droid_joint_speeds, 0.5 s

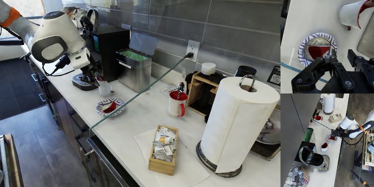R joints -2 -10 13 -149 15 165 64, 527 92 162, 41 12 -90, 83 37 42, 33. Camera 248 -577 540, 53 66 -54, 78 -62 1

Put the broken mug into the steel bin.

[0.08, 0.48, 0.30, 0.70, -0.84, -0.82, 1.54, 0.63]
